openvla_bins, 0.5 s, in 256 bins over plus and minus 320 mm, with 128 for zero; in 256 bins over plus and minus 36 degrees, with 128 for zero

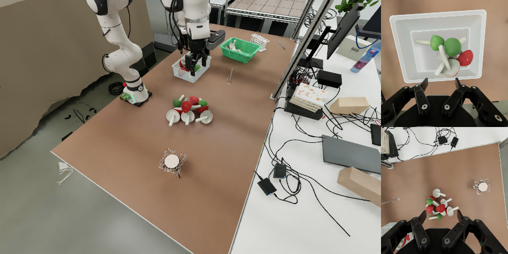R 38 -264 713, 8 60 80, -61 66 -44, 88. L -58 -686 1383, -1 60 80, -59 64 -49, 80. Camera 874, -2 -59 -80

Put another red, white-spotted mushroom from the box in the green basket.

128 128 128 128 128 128 255 128 128 128 129 127 128 233
